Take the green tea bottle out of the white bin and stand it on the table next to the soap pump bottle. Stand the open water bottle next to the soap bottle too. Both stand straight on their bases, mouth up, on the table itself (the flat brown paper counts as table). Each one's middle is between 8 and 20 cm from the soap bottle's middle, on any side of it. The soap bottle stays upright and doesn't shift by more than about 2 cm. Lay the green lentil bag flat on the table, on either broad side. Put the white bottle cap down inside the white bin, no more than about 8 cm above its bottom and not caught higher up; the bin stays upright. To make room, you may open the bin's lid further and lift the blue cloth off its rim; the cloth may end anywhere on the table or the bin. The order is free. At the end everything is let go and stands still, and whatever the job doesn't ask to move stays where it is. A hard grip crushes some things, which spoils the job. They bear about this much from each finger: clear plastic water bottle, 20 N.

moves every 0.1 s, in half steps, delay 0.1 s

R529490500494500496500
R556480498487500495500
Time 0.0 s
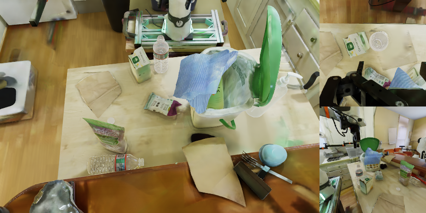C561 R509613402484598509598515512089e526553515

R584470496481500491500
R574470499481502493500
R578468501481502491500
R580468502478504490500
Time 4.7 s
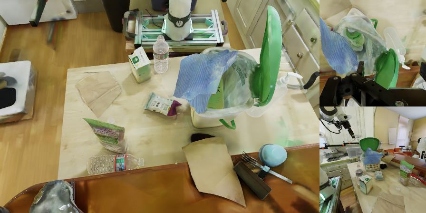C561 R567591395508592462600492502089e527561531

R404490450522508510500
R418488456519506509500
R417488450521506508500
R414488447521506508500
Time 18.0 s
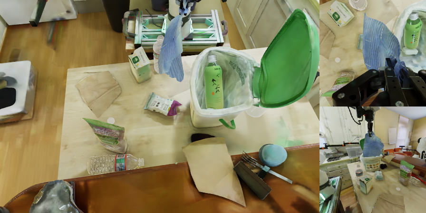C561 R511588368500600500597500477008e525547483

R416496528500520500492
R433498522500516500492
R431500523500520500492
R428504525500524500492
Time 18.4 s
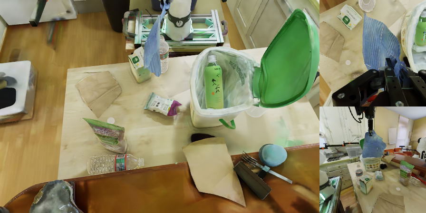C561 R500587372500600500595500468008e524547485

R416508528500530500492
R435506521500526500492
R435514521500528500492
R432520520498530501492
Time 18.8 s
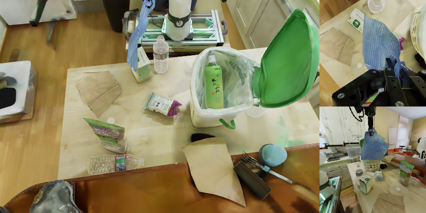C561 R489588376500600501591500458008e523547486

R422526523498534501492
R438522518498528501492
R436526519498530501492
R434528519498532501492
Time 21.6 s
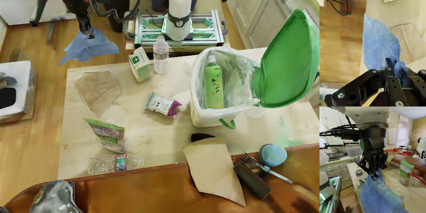C561 R436638397500600500521500402008e517548483

R492586488498530501491
R495588469500524500492
R496586453499516498492
R496572444499512498492
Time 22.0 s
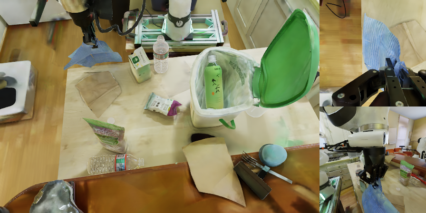C561 R436650396499600501512501401008e515548479

R499570432499510498492
R502572424497508499492
R501564427497508497492
R501568425498508496492
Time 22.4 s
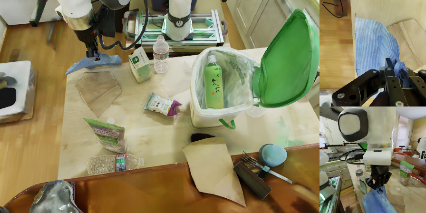C561 R437660389498600501511501401008e512550472

R497566427498508496492
R494560426498508496492
R493544437499508498492
R491536442499510498492
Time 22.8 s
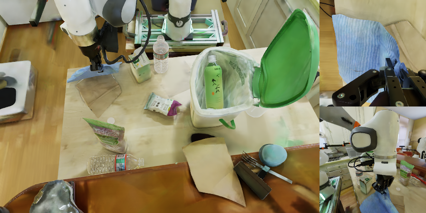C561 R438670382499600501512501401008e509552464

R491530447497510497492
R494526450497508497492
R493524452497508497492
R495522456497508497491
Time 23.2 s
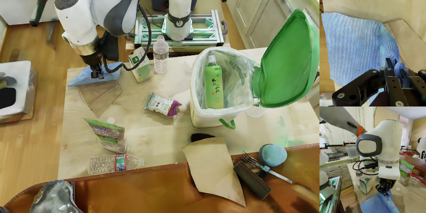C561 R438674379499600501511501401008e507553459

R496520458497508497492
R495518460497508497492
R496516462498508496492
R496514462499508498540
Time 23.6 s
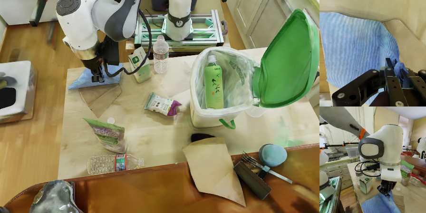C561 R438676376499600501511501401008e506555457

R496514462499508498540
R496510467497508497540
R495508469497508497540
R495506474497508497540
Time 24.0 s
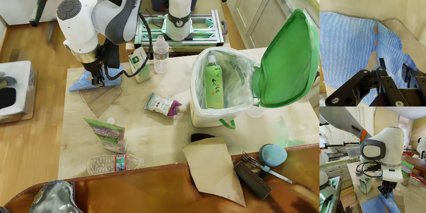C561 R438678375499600501511501401039e506555456

R495504474497508497535
R495502476497508497525
R495502476497508497516
R494502478499506498506
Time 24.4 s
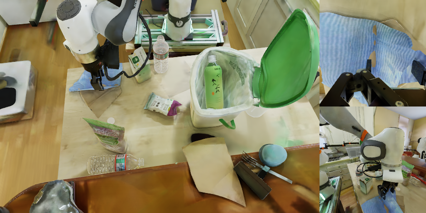C561 R438678374499600500509500400074e506556455

R495504485
R498504492
hold
R503498503
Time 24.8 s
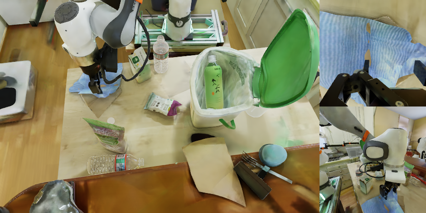C561 R437679371499600500508500400074e505557453

R504496505
R504494505
R505496506
R504496505
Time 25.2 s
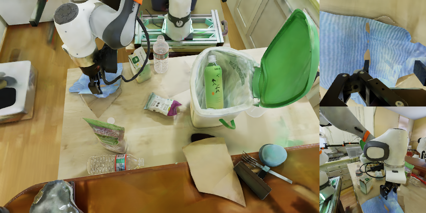C561 R437679371500600500507500400074e505557453

R504496505
R502496504
R502496504
R502496504
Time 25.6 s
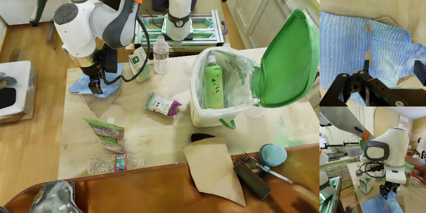C561 R437678371500600500508500400074e505557453

R502496504
R502498504
hold
hold
hold
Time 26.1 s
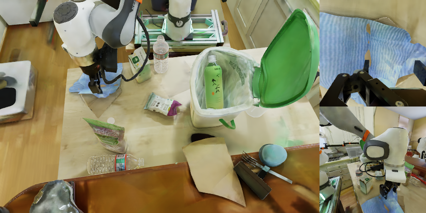C561 R437678371500600500507500400074e506556454

hold
R527466501500484500500
R554432497502468499500
R583404495502456499500
R601388495503448501500
R609390498503446501500
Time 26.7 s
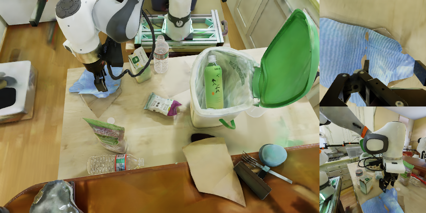C561 R447668369502600501523500403074e509554458

R611398502503444501500
R609406502503444501500
R605412502503444503500
R606416500503444503500
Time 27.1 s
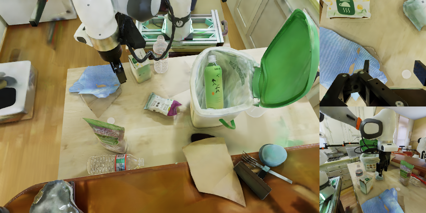C561 R465652368503600502548500412074e516550468

R607418497503442503500
R608420494503442503500
R606422491503444503500
R593430486504450505500
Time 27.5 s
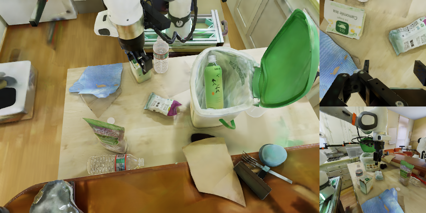C561 R485640367504600505570501429074e520548475

R580440483503454505500
R571448478503458505500
R569458477502460504500
R570462474503460503500
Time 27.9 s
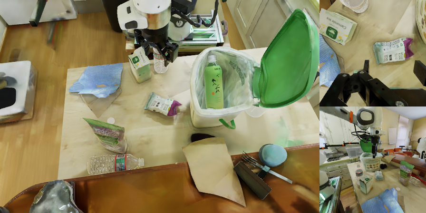C561 R499632366503600506584501445074e523548478

R572464474503462503500
R576468469503462503500
R580472468501462502500
R581478465501462502500
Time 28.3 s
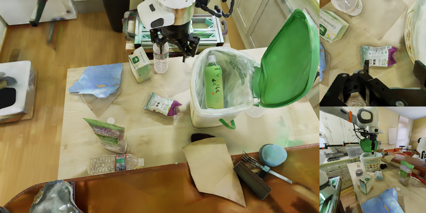C561 R513627365501600508592502461074e524548478

R582484462503462501500
R584488461503462501500
R584492459504462500500
R585504456504462500500
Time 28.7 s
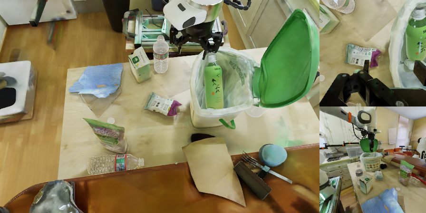C561 R526624363500600508598502478074e526548477

R586512453504462498500
R580518454504464498500
R558516458502472499500
R548516460502476499500
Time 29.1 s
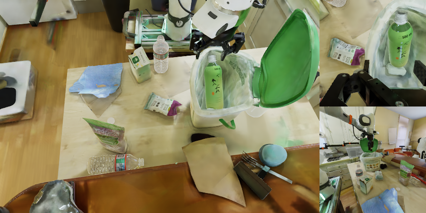C561 R539626360499600510600502495074e527548473

R540514462502478499500
R538512463500480500500
R535512462500482500500
R530510464500484500500
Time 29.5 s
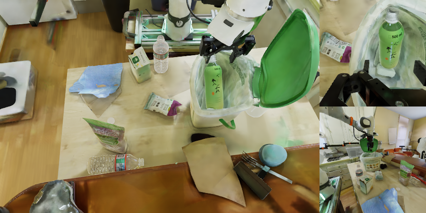C561 R546628359498599511600501504074e528549470

R523508465500486500500
R519508465498488501500
R517508466498488501500
R516508468498488501500
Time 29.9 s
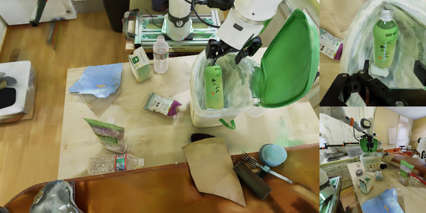C561 R549628358498599511600501508074e528549468

R516508468498490501500
R512506468498492501500
R505506469498494501500
R501504469
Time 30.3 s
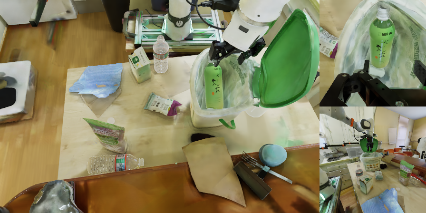C561 R551629358498599511599501511074e529549467

R499504470
R499504470
R498504472
R499504474
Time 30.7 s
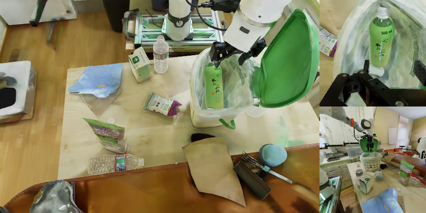C561 R552629356498599511599500512074e529550466

R497504479
R498502486
R499500494
hold
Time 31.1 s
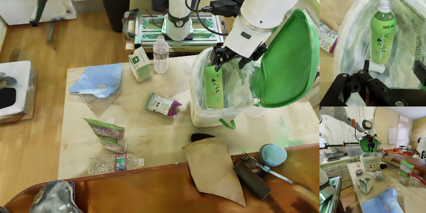C561 R551630354498599511599501513074e529550463

hold
R497498503
R497498503
R497500503
R497500503
R497500503
R497500503
R498500505
R500500504
R500500504
R500502504
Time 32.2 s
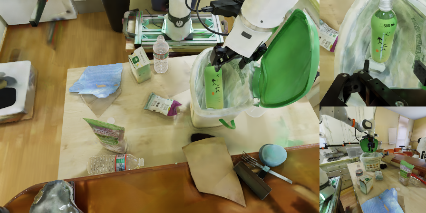C561 R551629353497599510599501513074e529550463

R500504504
R500504504
hold
hold
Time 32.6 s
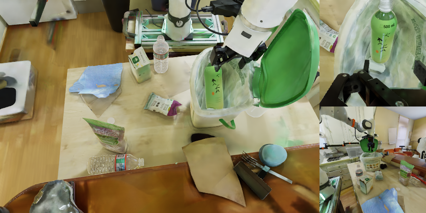C561 R551630354497599511599501513074e529550464

hold
hold
hold
R499528503
R497558508
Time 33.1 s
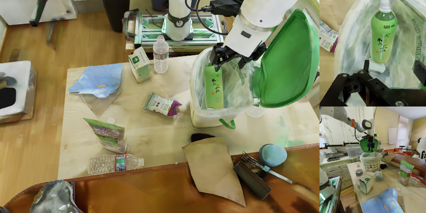C561 R551630354497599510599501513074e529550464

R494580511
R496594515
R496598515
R497594512
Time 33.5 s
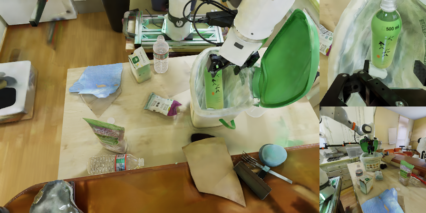C561 R551642355497599510599501513074e529550464

R496594511
R497594508
R496590506
R498568501
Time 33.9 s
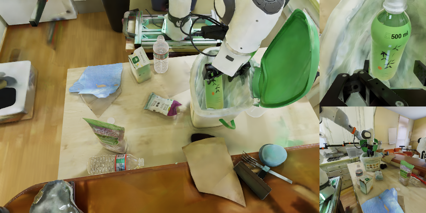C561 R550656358498599510599501513074e529550463

R497558499
R498548496
R498544496
R498542496
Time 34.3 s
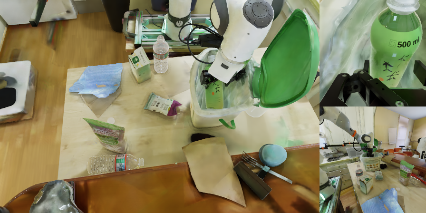C561 R550664359498599510599501513074e529551461

R497536495
R497532495
R497528495
R497526493
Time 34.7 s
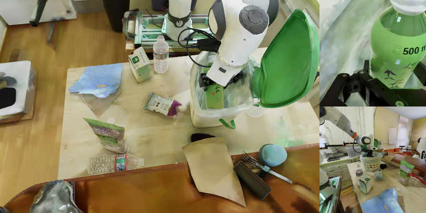C561 R550668360498599510599501513074e529551460

R497526493
R498524492
R498518492
R498512492
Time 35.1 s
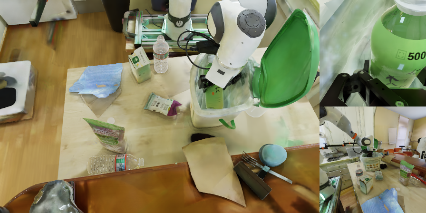C561 R550671360498599510599501513074e529552459

R498508492
R498506492
R498506492
R500504491
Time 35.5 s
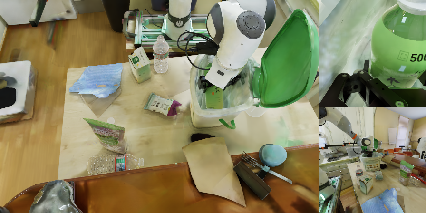C561 R550671360498599510599501514074e529552458

R500502491
R500500491
R501498493
R500498496
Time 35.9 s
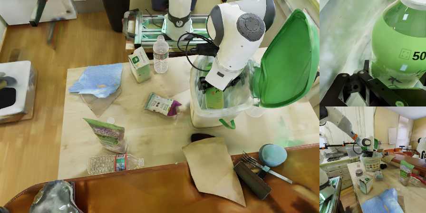C561 R550672359498599510599501513074e529552457

hold
hold
hold
R500498504
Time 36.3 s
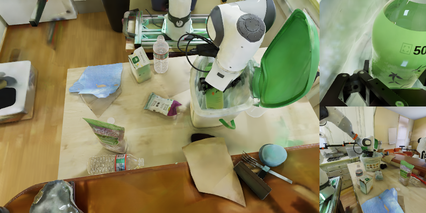C561 R550672358498599510599501513074e529552457

R502498504
R502498504
R502498504
R500498504
R500498504
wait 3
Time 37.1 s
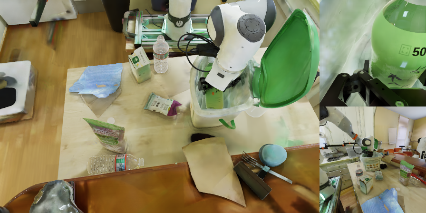C561 R550672359497599511599501513074e529552457

hold
R500498500500498500460
R500498500500498500460
R500498500500498500460
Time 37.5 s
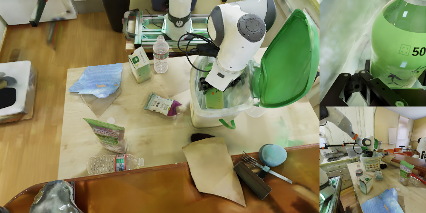C561 R550672359497599511599501513064e529552457

R500500500500498500460
R498500501500498500460
R498500501500500500460
hold
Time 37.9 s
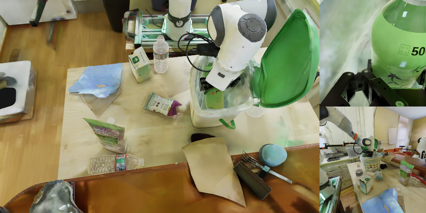C561 R550672359497599511599501513064e529552457

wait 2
R500500500
R501492502504500500490
R501484502512500501490
R500476500519500502490
R503472497521500502490
R504466489521498502490
